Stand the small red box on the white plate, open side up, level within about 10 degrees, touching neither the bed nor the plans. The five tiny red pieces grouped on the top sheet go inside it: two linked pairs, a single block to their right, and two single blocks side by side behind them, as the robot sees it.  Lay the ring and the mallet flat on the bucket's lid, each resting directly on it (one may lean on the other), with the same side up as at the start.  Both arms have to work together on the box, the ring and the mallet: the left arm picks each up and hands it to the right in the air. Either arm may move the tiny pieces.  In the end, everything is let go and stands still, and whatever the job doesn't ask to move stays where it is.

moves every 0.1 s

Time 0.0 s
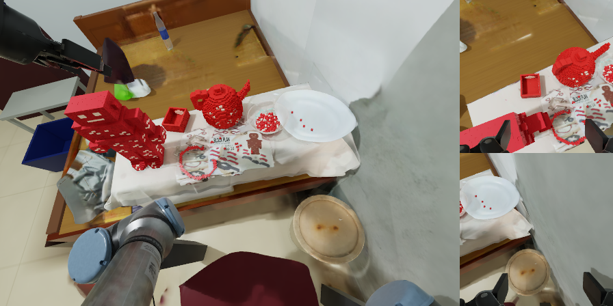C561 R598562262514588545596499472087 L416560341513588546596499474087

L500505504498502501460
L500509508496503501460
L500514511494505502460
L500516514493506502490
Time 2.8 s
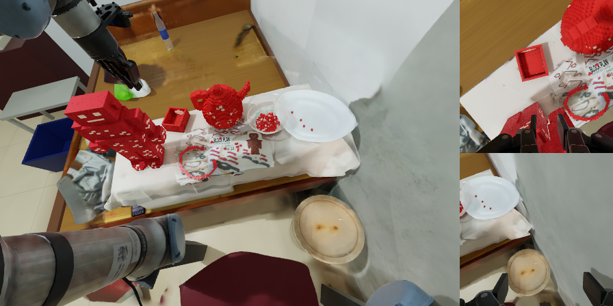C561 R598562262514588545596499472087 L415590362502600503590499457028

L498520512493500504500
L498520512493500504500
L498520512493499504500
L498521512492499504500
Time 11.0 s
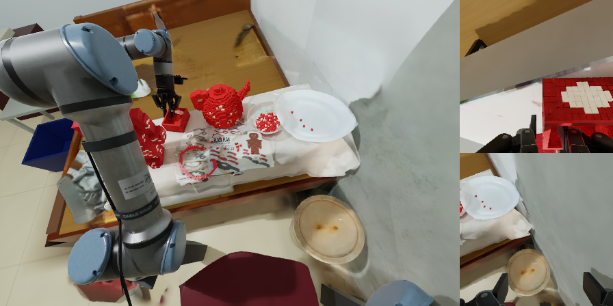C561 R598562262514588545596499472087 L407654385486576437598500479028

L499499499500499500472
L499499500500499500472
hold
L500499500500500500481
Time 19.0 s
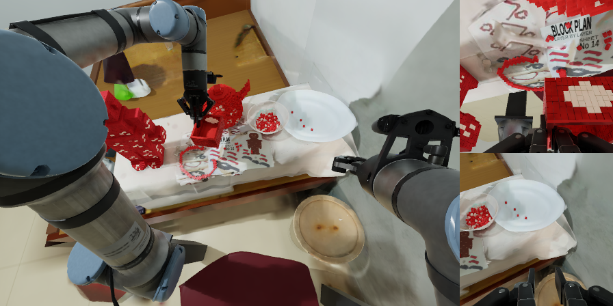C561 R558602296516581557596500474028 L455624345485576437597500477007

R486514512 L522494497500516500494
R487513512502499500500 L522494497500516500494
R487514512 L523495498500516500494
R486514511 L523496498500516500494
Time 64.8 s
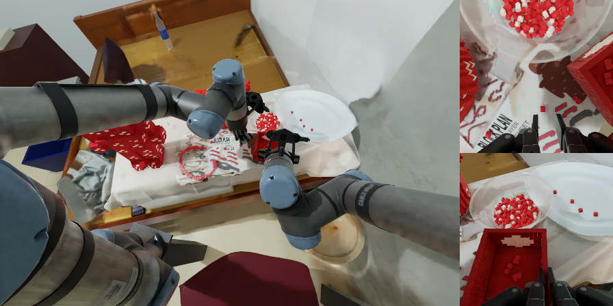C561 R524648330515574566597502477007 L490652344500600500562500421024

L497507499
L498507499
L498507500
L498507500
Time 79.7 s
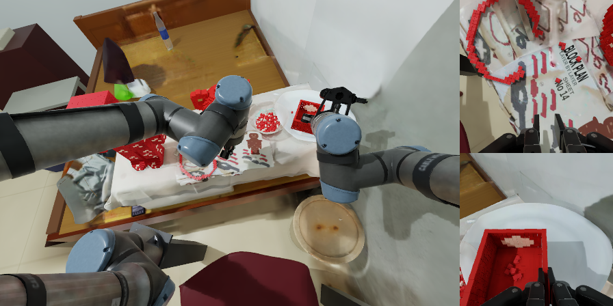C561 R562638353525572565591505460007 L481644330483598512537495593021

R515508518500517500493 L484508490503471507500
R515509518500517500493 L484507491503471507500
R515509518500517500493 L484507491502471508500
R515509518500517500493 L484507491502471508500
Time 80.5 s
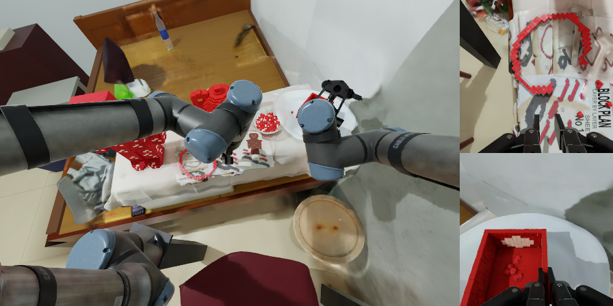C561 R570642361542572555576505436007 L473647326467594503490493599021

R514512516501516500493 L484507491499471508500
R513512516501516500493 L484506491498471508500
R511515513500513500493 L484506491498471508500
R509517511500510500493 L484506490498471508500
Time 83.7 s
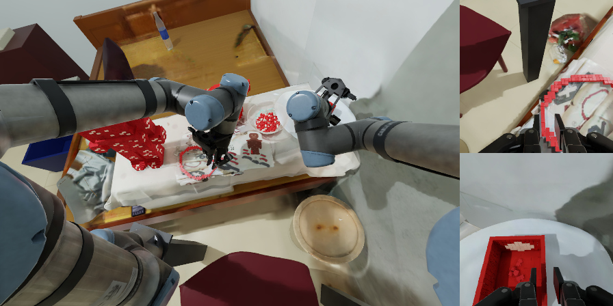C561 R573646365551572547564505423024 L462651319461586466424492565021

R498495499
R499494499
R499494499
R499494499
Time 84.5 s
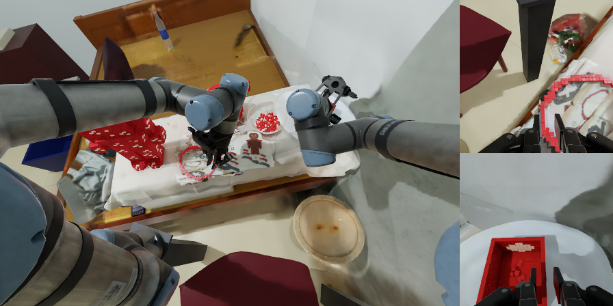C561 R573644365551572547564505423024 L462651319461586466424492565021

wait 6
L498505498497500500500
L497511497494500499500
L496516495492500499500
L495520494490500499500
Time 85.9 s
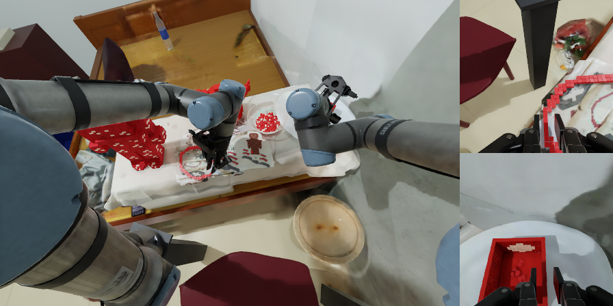C561 R572644365551572547564505423024 L460658317463582457424499565021

L496513496
L497510497
L498507497
L499505498
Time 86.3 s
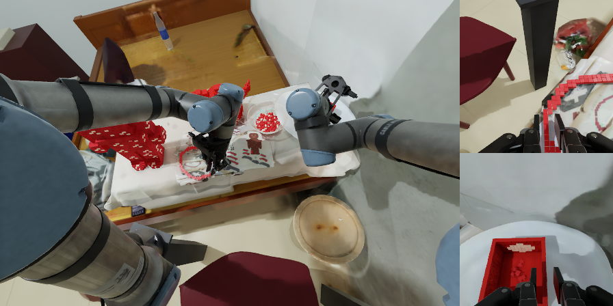C561 R572644365551572547564505423024 L459660316463582456424500565021

L500503499
L500502499500500500479
L500502499500500500479
L500502499500500500479
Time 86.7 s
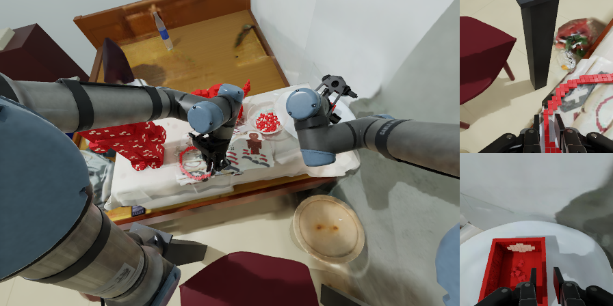C561 R572644365551572547564505423024 L459660316463582456424500565017

hold
L500501500500500500488
L500500500500500500495
L500500500500500500495
L500499500500500500495
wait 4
L500494500
L500488501
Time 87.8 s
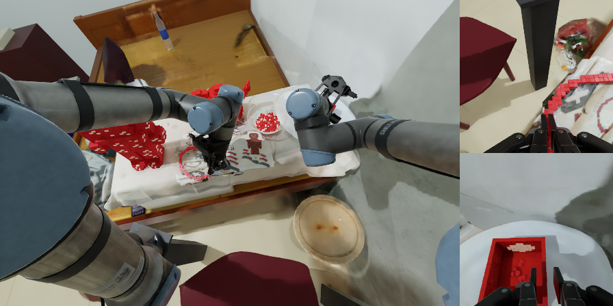C561 R572644365551572547564505423024 L459660315463582456424500565005

L500482501
L501478502
L501476501
L501477501
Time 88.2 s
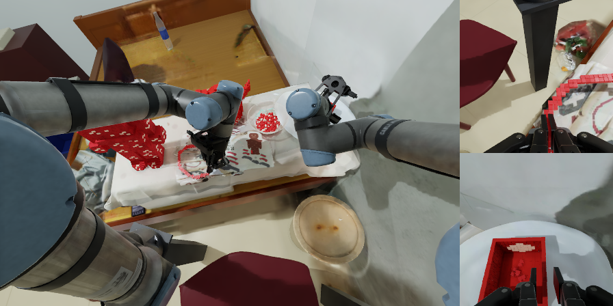C561 R572644365551572547564505423024 L459656315463582456424500565005

L500482501
L500488501
L500493501
L500496502
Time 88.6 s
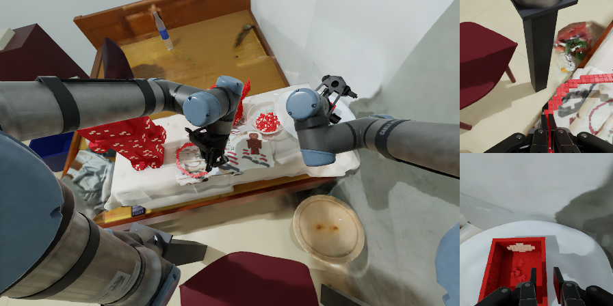C561 R572644365551572547564505423024 L459653315463582456424500565005

L500498502
L501498502
L500499501
hold
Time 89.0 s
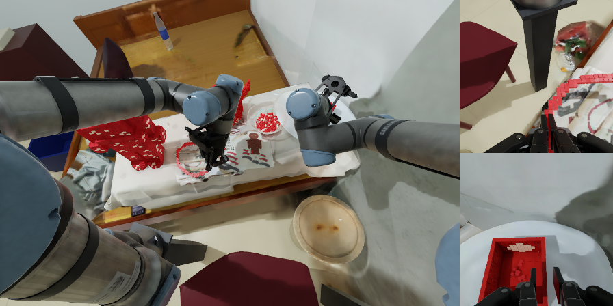C561 R572644365551572547564505423024 L459652316463582456424500565005

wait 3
R495498497498499502508 L502501500499506500495
R490496494496498505508 L503501501499512500495
R486494491494497507508 L505500502499517500495
R483492489493496508508 L506501502499520500495
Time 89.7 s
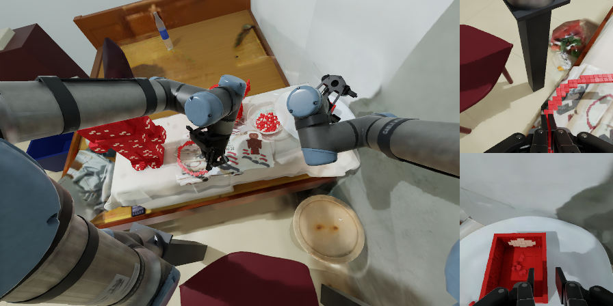C561 R570644364548575546565505424030 L460652316460582459429501571005

R481492488492496509500 L506501502499522500495
R481492488492496509500 L506501502499522500495
R480492488491496510500 L506500502499523500495
R479492488491496510500 L506500502499523501495
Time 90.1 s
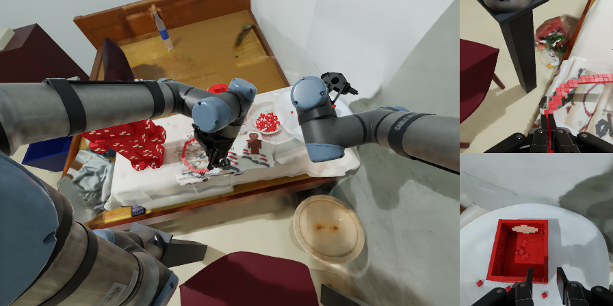C561 R566642361540581542567504426032 L461652317453582467443501582005

R479492488491496510500 L506500502499523501495
R479493488491496510500 L506501501499523501495
R479494488491496510500 L506501501499523501495
R479494488491496510500 L506501500499523500495
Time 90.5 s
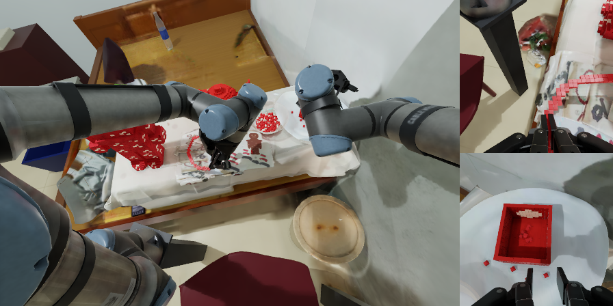C561 R561641358532588536570504428032 L462651317447581476460501592005

R479495488491496509500 L506501500499523500495
R478495488491496509500 L506501500499523500495
R479496488491496509500 L506500500499523500495
R478496488491496509500 L506500501499523501495
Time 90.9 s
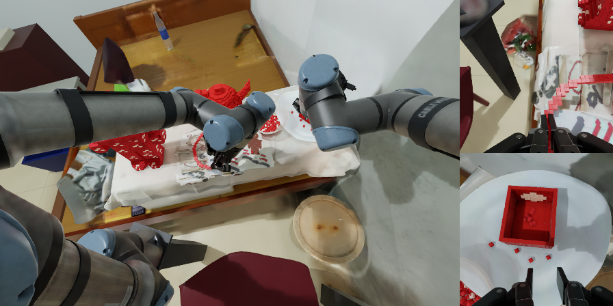C561 R556641355525592530571504430032 L464652318444581485476502597005

R478497488491496509500 L506500501499523501495
R479497488491496509500 L506500501499523501495
R479498488490496509500 L506500500499523501495
R479498488490497509500 L506500500499523501495
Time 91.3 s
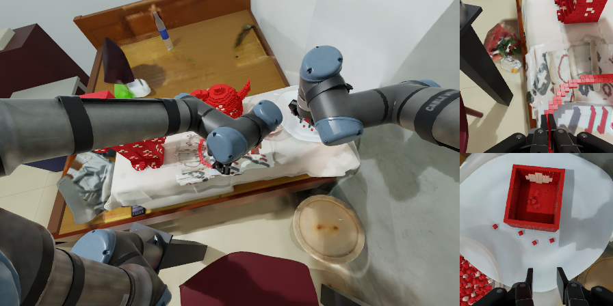C561 R551641351516596523574503432032 L465651318441581497498503600005

R479498488490497509500 L506500500499523501495
R478499488490497509500 L506500500499523501495
R478499488490497509500 L507500500499524501495
R479499488491497508500 L507500501499523501495
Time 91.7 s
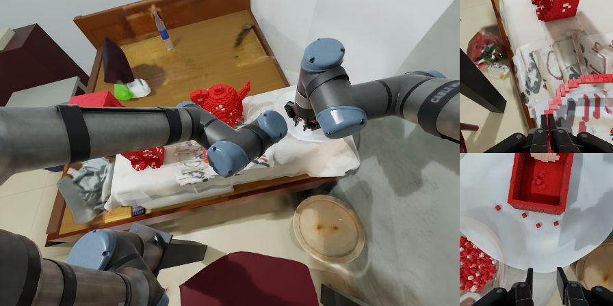C561 R545641348508599514575503434032 L467651318441580507517503599005

R479500488490497508500 L507500501499523501495
R479501488490496508500 L507500501499523501495
R479502488490496508500 L506500501499523501495
R479502488490496508500 L506499501499523501495
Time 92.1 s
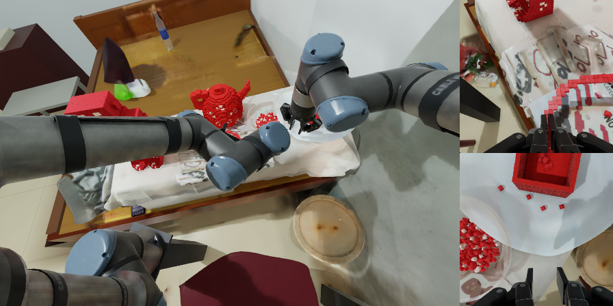C561 R541641345502600507577503436032 L468651319443580517533504594005

R478502488490497508500 L506499501499523501495
R479502488490497508500 L507499501499523501495
R478502488489497508500 L507500502500523501495
R478502487489497508500 L507500502500523501495
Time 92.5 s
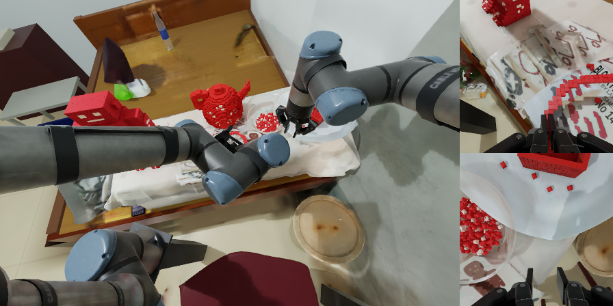C561 R536642342496600498578502438032 L470651319446580527551505586005

R479502488489497507500 L507500502500523501495
R479502487489497507500 L507500503500523501495
R478501487489496507500 L507500503499524501495
R478501487489496507500 L507500504499523502495
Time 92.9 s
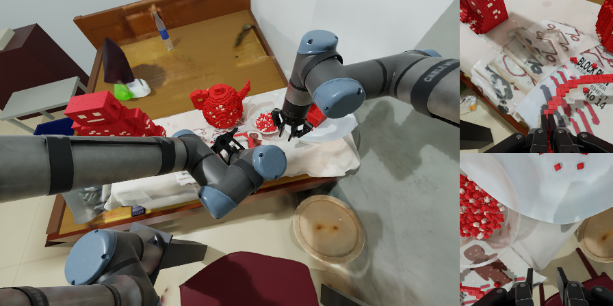C561 R530643339489599488580501440032 L472651320453580538568506573005

R478501487489496508500 L508500504500523502495
R479501488489496507500 L508500505500522502495
R480501489490497507500 L508500505500521502495
R483501491492497506500 L506500504500518501495
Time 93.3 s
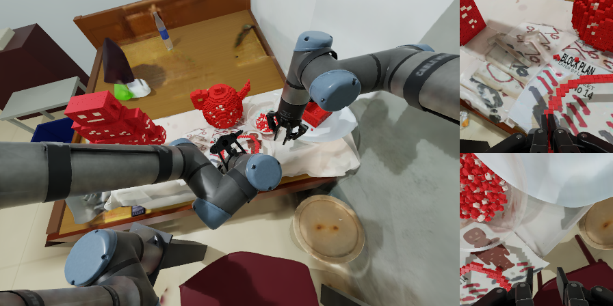C561 R525643336484596478582501442032 L474651322459579546580507559005

R484500492493498505500 L506500505500516501495
R486500492493498505500 L506500505500515501495
R486500492493498504500 L506500505500514501495
R487500493493498504500 L505500506500514501495
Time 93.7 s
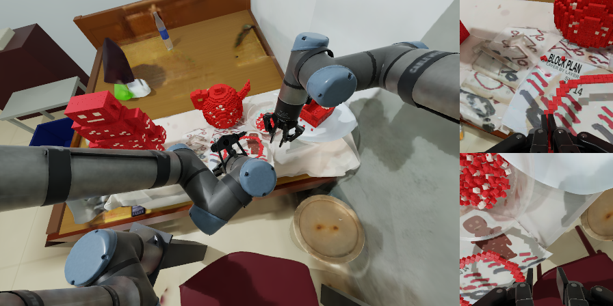C561 R522643333480594472583501444032 L475650323465579551587507548005

R488500493494498504500 L505501505500513501495
R490500495495498503500 L503502504500510501495
R491500495496498503500 L503502504500509501495
R491499496496498503500 L503502504500507501495
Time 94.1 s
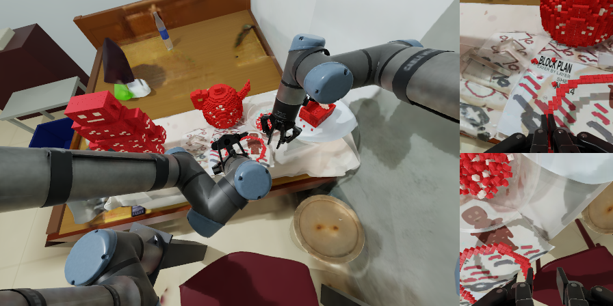C561 R520644332478592467583500445032 L476650324470578554591508540005

R492499496496498503500 L503502504500507501495
R492499496496498502500 L502502503499506501495
R493499497496499502500 L502502503499506501495
R493499497497499502500 L502502503499505501495
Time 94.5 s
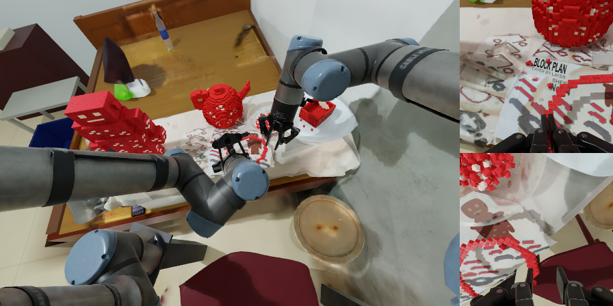C561 R518643331477590464584500446032 L477650326472578556593508535005

R494499497497499502500 L502503503500505501495
R494500497498499502500 L502503502500505501495
R495500498498499501500 L501503502500504501495
R495500498498499501500 L501502502500504500495
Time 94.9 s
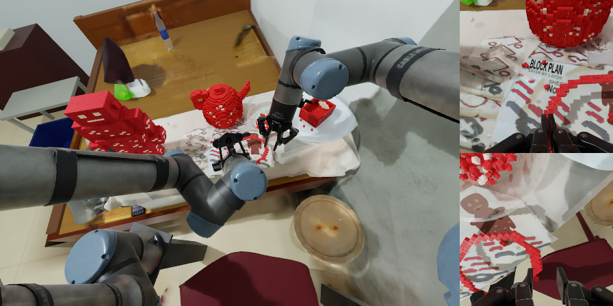C561 R517643330476589462585500447032 L478650326474578557595509531005

R495499498 L501502502499503500495
R495499498498499501500 L501502501499503500495
R496499499 L501502501
R496499499 L501502501500503501495
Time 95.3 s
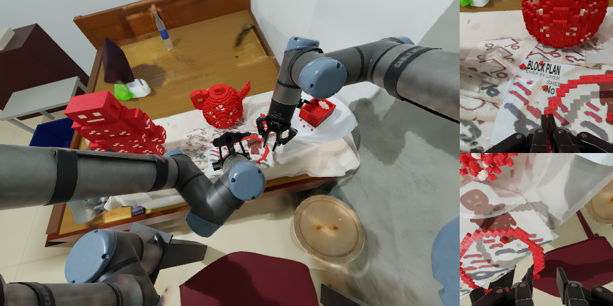C561 R516643329476588460585500447032 L478650327475578557595509529005

R496500499498499501500 L501502501
R496500499 L501502501500503501495
R496500498498499502500 L501502501
R496499498 L501502501500503500495
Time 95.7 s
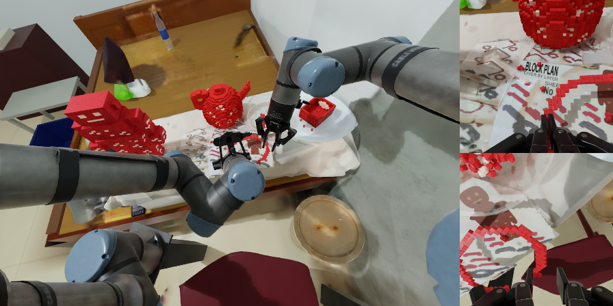C561 R515643329475588459585500448032 L479650327476578558596509527005

R496499498498499502500 L501502501
R497499499 L500503501
R498499500 L500503500
L500503500
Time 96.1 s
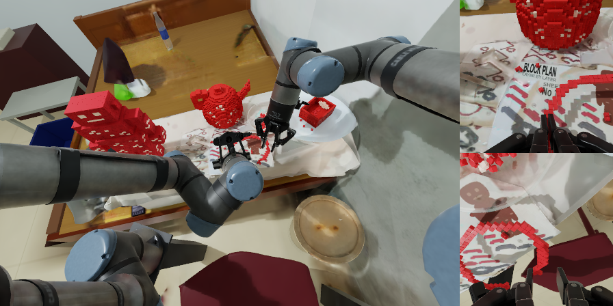C561 R514643329474587457586500448032 L479650328478578559596508526005

L500502499
L500502499
L499502499
hold
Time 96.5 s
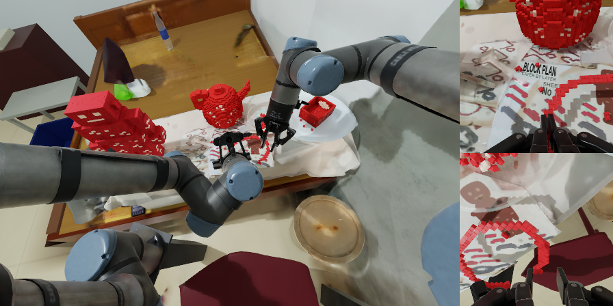C561 R514643329474586457586500449032 L479651328478578559596509525005

hold
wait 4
R499506498
R498512496499500499500
R497517494
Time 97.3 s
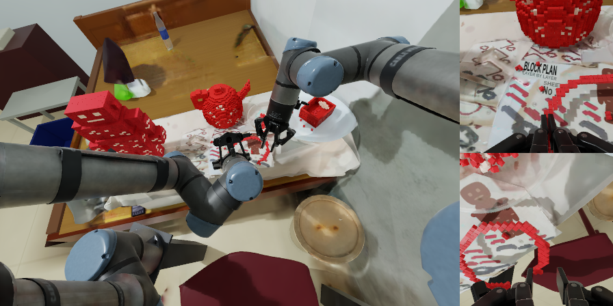C561 R514644329474587457586500448032 L479651328478578558596509525005

R497519493498499499500
R497520493
R497519493
R498515495
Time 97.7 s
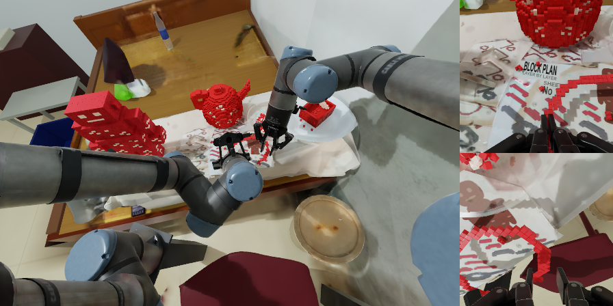C561 R513648327475586456586499449032 L479651328478578558596509525005

R498513495
R498512495
R498510496
R498508496
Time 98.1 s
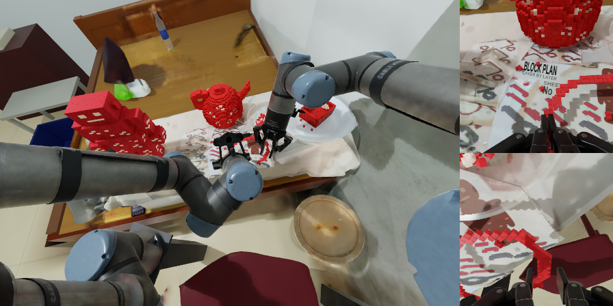C561 R513651326475586456586499449032 L479651328478578558596509525005

R498505497499500500468
R499503498499500500468
R499502499499500500468
hold
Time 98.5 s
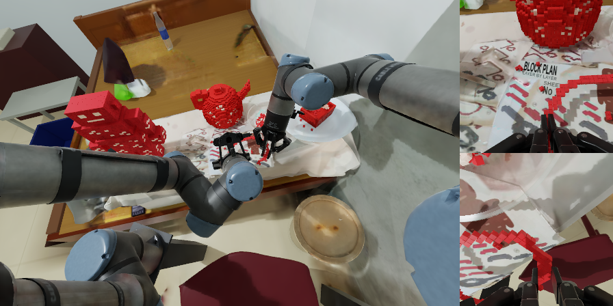C561 R513652326475586455586499449015 L479651328478578558596509525005

R500501499500500500480
R500500499500500500491
R500500499500500500491
R500500500500500500491
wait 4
L500500500500500501516
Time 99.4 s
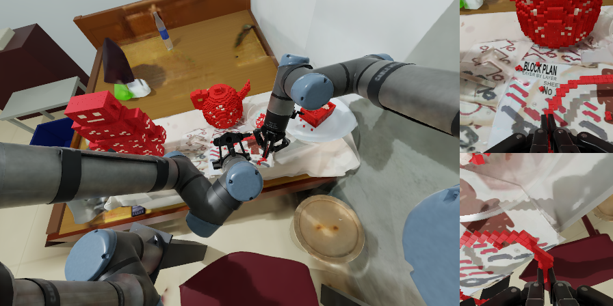C561 R512652326475586455586499449009 L479651328478578558596509525005

L500499500500500501516
L500498500500500501516
L500498500500500500516
L501496499499500500510
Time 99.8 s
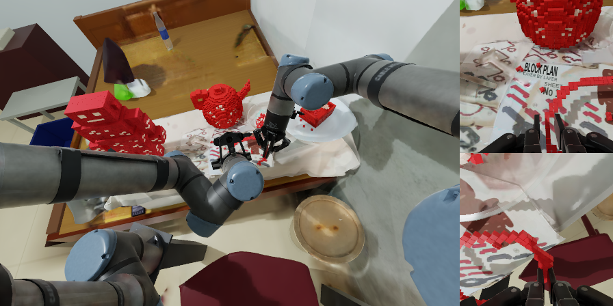C561 R513652326475586455586498449009 L478650328477578559596510525021

L502495498
L502495498
L502495498
L502494498
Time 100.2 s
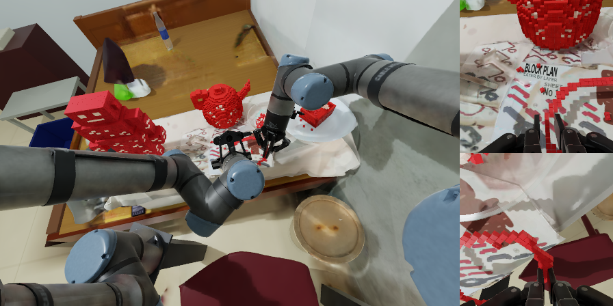C561 R513652326475586455586498449009 L479649328477578558596510525021

L501494498
L501494498
L501495498
L501495498
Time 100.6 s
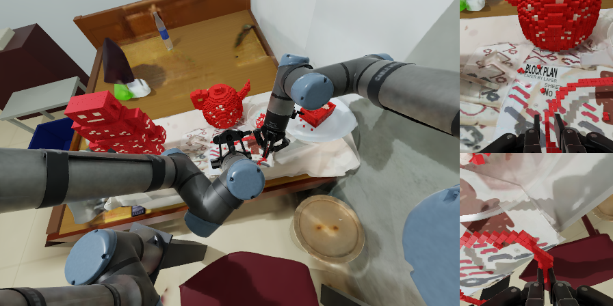C561 R512652326475586455586499449009 L479648327477578558596510525021

L502496498
L502496498
L502496499
L501496499
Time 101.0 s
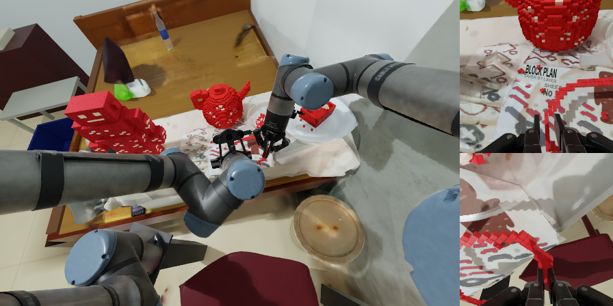C561 R512652326475586455586499449009 L479647327477578558596510525021

L501496499
L501496499
L501496499
L501497499
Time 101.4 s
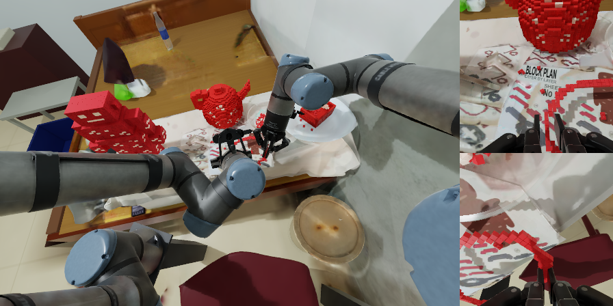C561 R512652326475586455586499449009 L479646327477578558596510525021

L501497498
L501497498
L501497498
L501497499
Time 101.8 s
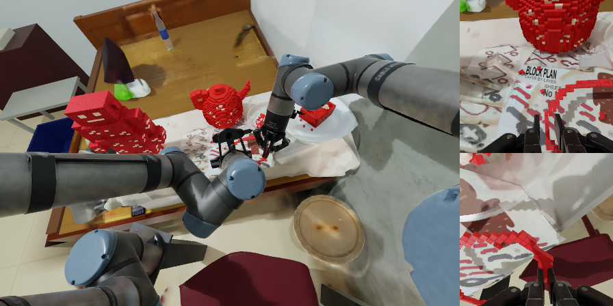C561 R512652326475586455586499449009 L479645326477578558596510525021

L501498499
hold
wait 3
R505501495500495500492 L499501501500499499500
R509501491500490500492 L498501501500497499500
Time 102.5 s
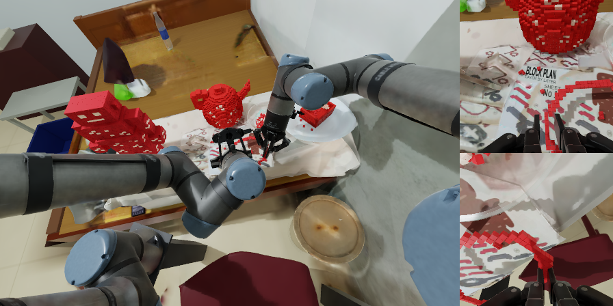C561 R513652326475586455587499450009 L479644326477578558596510525021

R513501486500486500492 L496501502501496499500
R515502483500483500492 L495502503501495499505
R516501482500481500492 L494502503501494500505
R517501482500481500492 L493502503500494500505
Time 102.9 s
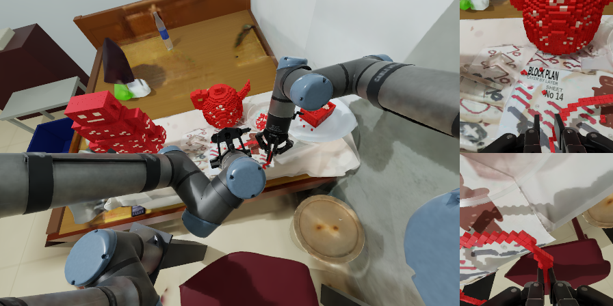C561 R516653322482586452592498462009 L478644327476578558595508529023

R517502482500480500492 L493503503500493500505
R517502482500480500492 L493503503500493500500
R517502482501480500492 L493503503500493500500
R517503482501480500492 L493503503500493500500
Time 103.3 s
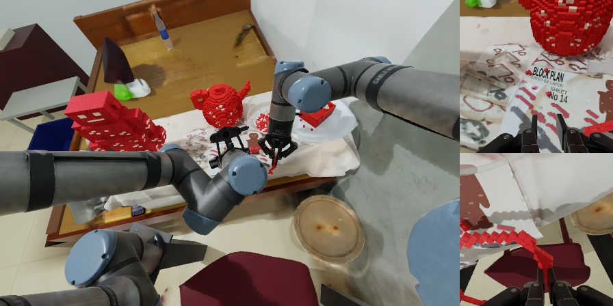C561 R520654318490586450597498478009 L477645327473578556594508534026

R517503482501480500492 L493503503500494500500
R517504482500480500492 L493502503500494500500
R517505483500480500492 L493502503500494500500
R517506483500480500492 L493502503500493500500
